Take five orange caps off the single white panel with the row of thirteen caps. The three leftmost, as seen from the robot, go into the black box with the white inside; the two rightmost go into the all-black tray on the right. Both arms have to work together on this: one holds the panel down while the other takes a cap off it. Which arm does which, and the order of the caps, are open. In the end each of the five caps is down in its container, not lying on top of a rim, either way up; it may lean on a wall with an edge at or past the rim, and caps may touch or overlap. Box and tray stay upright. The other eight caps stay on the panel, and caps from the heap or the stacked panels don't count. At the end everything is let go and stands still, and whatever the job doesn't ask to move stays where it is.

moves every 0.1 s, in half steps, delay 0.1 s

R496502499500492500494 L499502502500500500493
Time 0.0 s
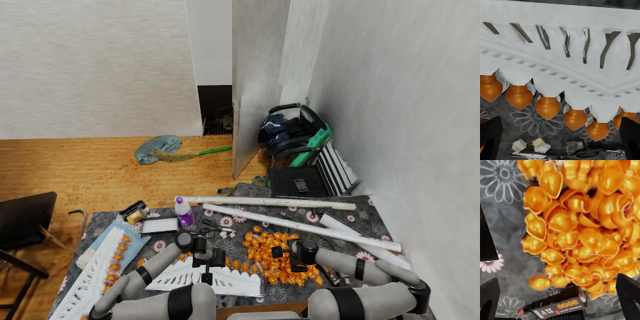C547 R562763342501600498499502600089e616675290 L469763337500600500400500497089e411691279

R491502498500484500494 L495504506502500501493
R483506499500476500490 L494510508502502501487
R478506503500470500493 L490516510502502501492
R480504503500476500500e486484515 L491514505e502498504
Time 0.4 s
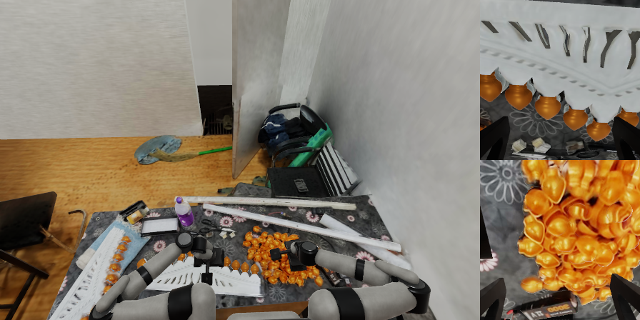C547 R560764342501600499487501599078e616675291 L469764337499600500400499498076e411691279

R480504503500480500493e485482516 L492514507500502500492e504496505
R474502510503478500493 L491512511500502500492
R467502510503474500500 L489512517503502500495
R479504501501484498500 L494508511
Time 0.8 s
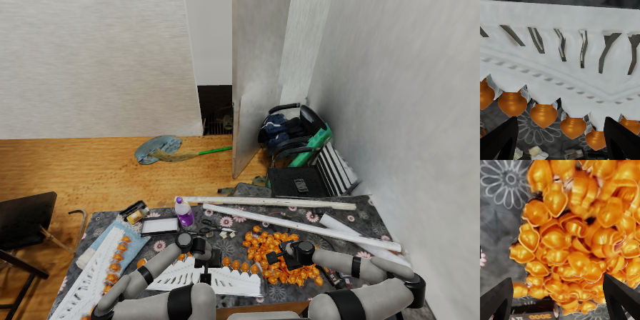C547 R555765342501600499471501596069e614673293 L468768338500600498400500498065e411692280

R483506499500484500493 L494510508502502501492
R479506504500478500493 L493514509502502501492
R473510502500476500500e484494521 L490518510
R482506501501484498500e484490518 L491512508
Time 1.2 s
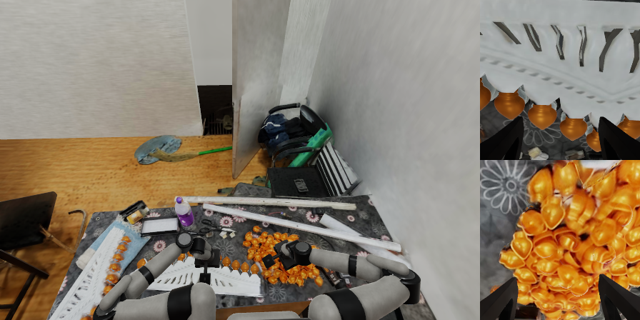C547 R550767342501600499458501591061e612674296 L467770339500600499400500500057e412694280

R481502505503484500494 L493512509503500500492
R474504508502478501494 L491514511503502500492e504500505
R472508506500474500500 L491518508500502500495e504502505
R482506501501484498500 L495508506
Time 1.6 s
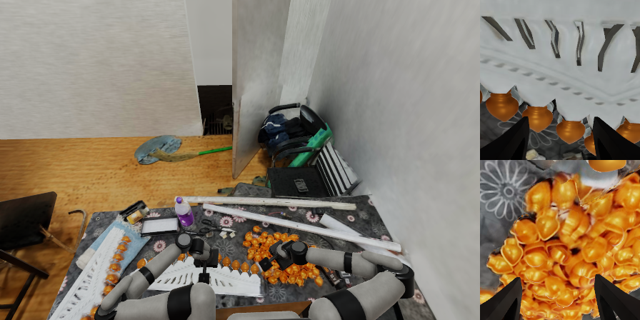C547 R545768342500600499446501584055e610674299 L466773339500600499400500500048e412696281

R483506499501484498493 L496506512
R477508500500478500493 L493512512
R473510502500474500500 L490518510
R483506502501484498500 L495512506
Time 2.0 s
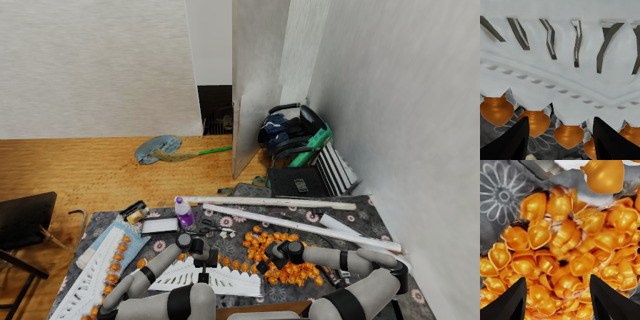C547 R541770342500600500436500577048e608675301 L465775340500600499400500500048e413697281

R483508499500484497500 L495512506502502501500
R479510501500478497500 L493514509
R473512502500476500500 L492518507
R483508499500484500500 L495512506
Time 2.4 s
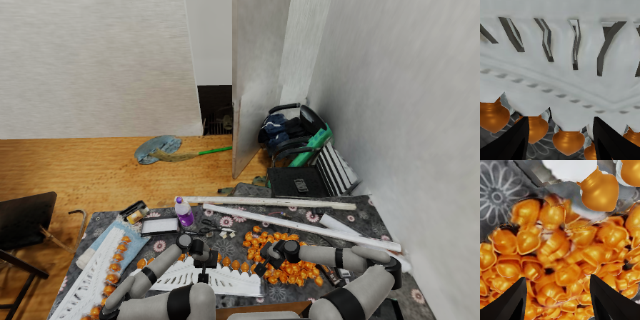C547 R536771343500600500425500566048e606677305 L464779341500600499400500501048e413700282

R483510499500484500500 L495512506501502498500
R480514500501478498500 L493516509
R474516498498476499500 L492520507
R482512494498484499500 L496512505
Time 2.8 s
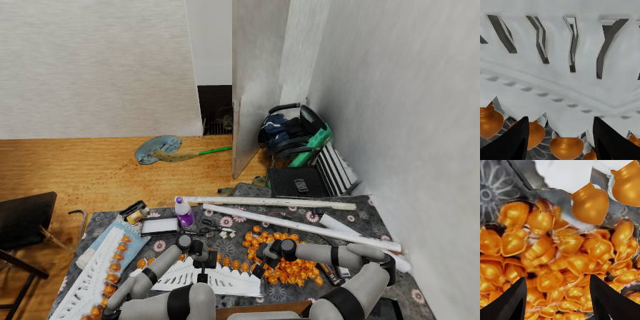C547 R532773344500600501416499555048e604678308 L464782341500600499400500502048e414702282

R484512498500484500500 L495512506502502501500
R480514500500478500500 L494516508
R476518499498476499500 L496520505500502500500
R480512500500484500500 L498512503
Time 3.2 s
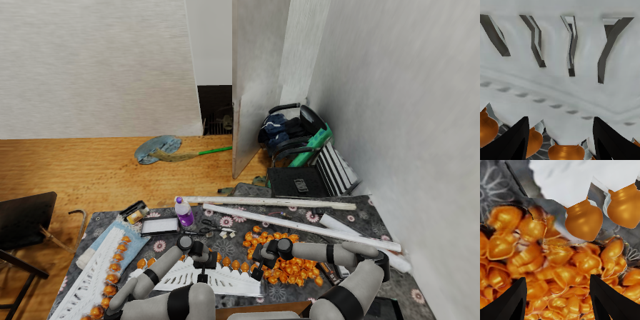C547 R528775343500600501410500543048e601680310 L463785342500600499400500503048e414704282

R483512499500486500500 L495508506
R486514499500482500500 L497506508
R484516498500482500500 L496506505
R483514499500484500500 L498506503
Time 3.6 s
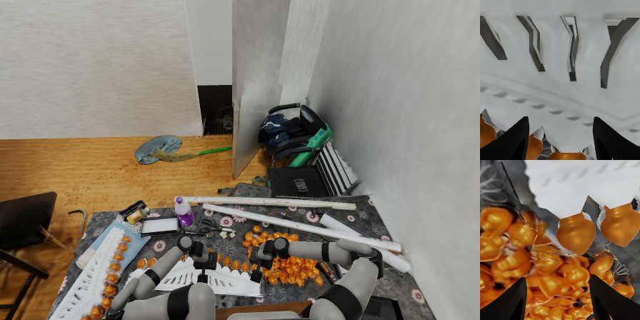C547 R525778343500600500405500532048e599682313 L463787342501600499400501503048e415706282

R484512501500486500500 L495506504
R487512500500488500500 L495506504
R490512500500490500500 L495506506
R490512500500490500500 L495508506
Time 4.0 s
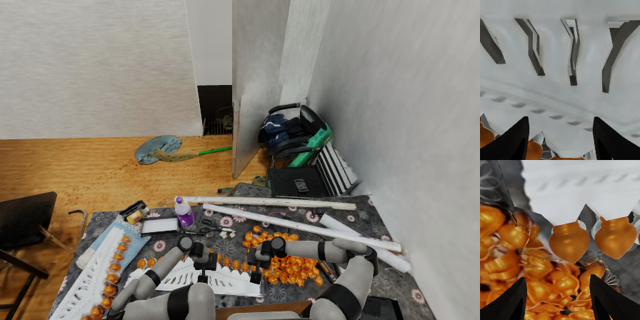C547 R523780343501600500403501523048e596684315 L463788342501600499400501503048e415707282

R490510500500490500500 L496506505
R490510500500490500500 L496506505
R490510500502492501500 L496506505
R492510501500492503500 L496506505
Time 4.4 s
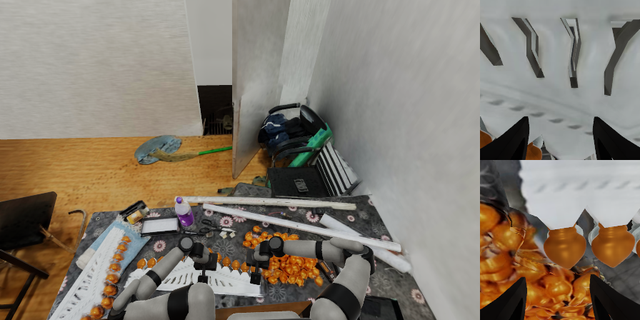C547 R521782343501600500401501517048e595685316 L463789342501600499400501503048e415708282

R493510499499490502500 L495506504
R494510501500492500500 L496504505
R492508501502494501500 L496504505
R493510499500492500500 L496504505
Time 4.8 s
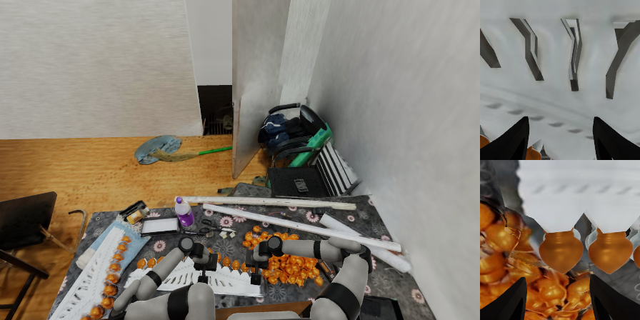C547 R520783343500600500401500511048e594686317 L463790342501600499400501503048e416709282

R496512499500492500500 L495506504
R496512499500492500500 L495506504
R497512498500492500500 L495508504
R498508499 L495508504
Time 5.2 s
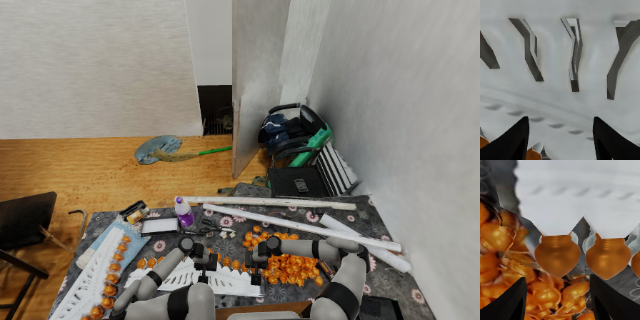C547 R520785343500600500400500506048e593687317 L464791342501600499400501504048e416709282

R497504500 L494506501
L494506501
L494506501
L494506501
L496506499
L494506501
L494506501
L496506499
L496506499
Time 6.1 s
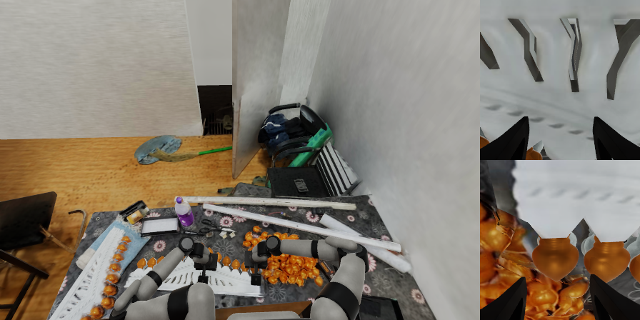C547 R519785343500600501400500505048e592688318 L464791342501600499400501504048e416710282

L494506501
L494506501
L496506499
L496506499
L494506501
R502508497499498502500 L494506501
R505518494499496502500 L494506501
R505528494 L496506499
R502532494 L494506498
R501524496497500500494 L493506499
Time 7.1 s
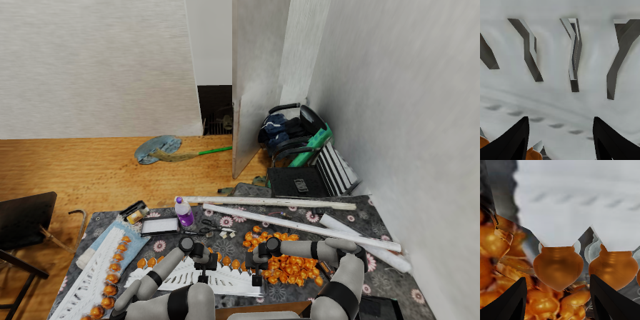C547 R520789343499600501400499503048e592690318 L464791343501600500400501504048e416710282

R500514497498500499494 L494506501
R500504500500500500488 L494506498
R498500499500500500488 L493506499
R501500498500500500488 L493506499
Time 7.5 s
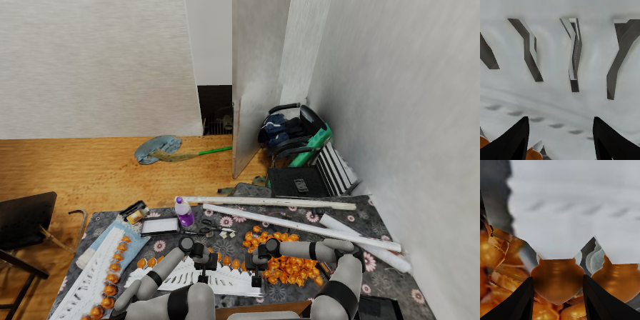C547 R520792343499600500400499503034e591692318 L464791343501600500400501504048e416710282

R503500500500500500488 L494506498
R501494498500500500488 L494506498
R501488498500500500488 L494506501
R501476498500500500494 L494504501
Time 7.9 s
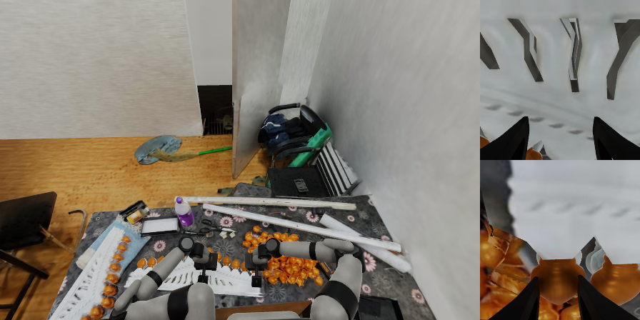C547 R520791343499600500400499503028e591691318 L464791343501600500400501504048e416710282

R501466498500500500494 L493504499
R515460497500500500494 L493504499
R533464493501500498504 L493504499
R559470490 L496504499
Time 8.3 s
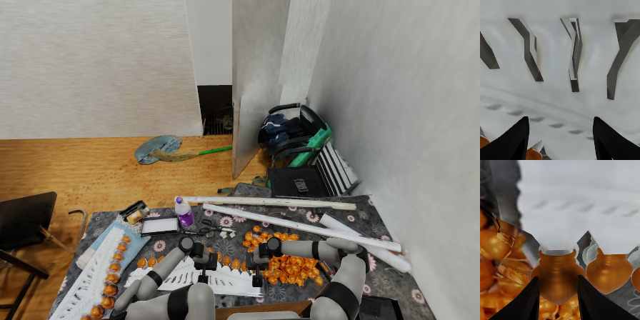C547 R521786342499600500400499503029e594687317 L464791343501600500400501504048e416710282

R570478481 L496504499
R573484481 L494504501
R572484485 L494504501
R571486484 L493504499
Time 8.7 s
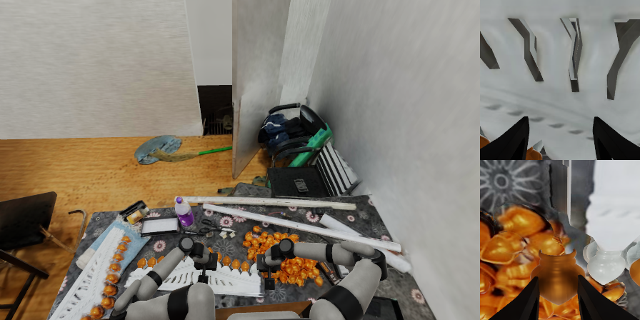C547 R534783338499600500400499503029e601680310 L464791343501600500400501504048e416710282

R571488484 L493504499
R569490483 L493504499
R570490481 L494504498
R570490481 L494504498
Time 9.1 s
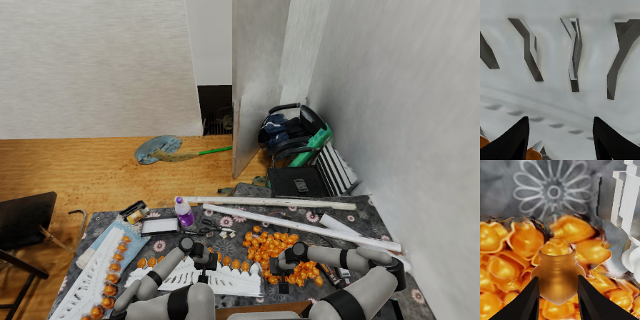C547 R548782334499600500400499503029e607674302 L464791343501600500400501504048e416710282

R569490483 L496504499
R569490483 L496504499
R567492481 L496504499
R569494480 L496504499
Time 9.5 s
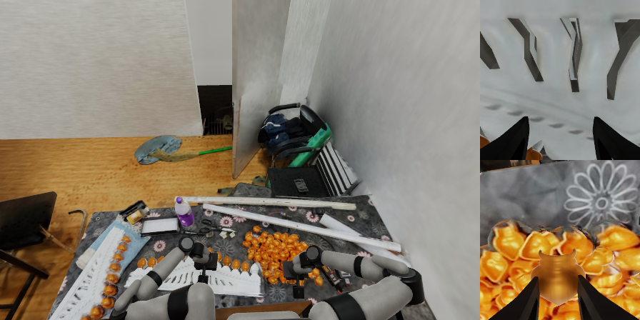C547 R562781330500600500400500502029e611669293 L464791343501600500400501504048e416710282

R569494483 L494504501
R571496484 L494504501
R575496485 L494504501
R576496483 L493504499
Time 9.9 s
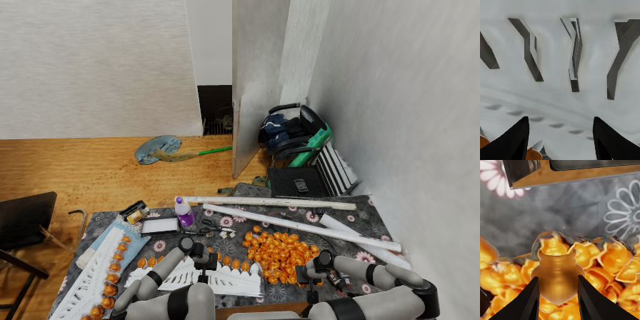C547 R574781326499600500400499502029e614665285 L464791343501600500400501504048e416710282

R575498482 L493504499
R573498483 L493504499
R575498482 L493504499
R575498482 L494504501
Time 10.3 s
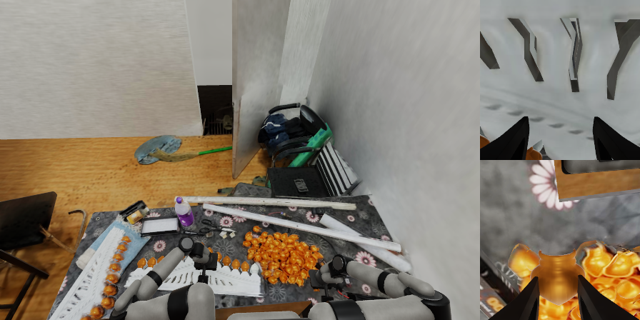C547 R588781322499600500400499502029e615663279 L464791343501600500400501504048e416710282

R575500482 L494504501
R573500481 L493504499
R573500481 L493504499
R571502477 L493504499
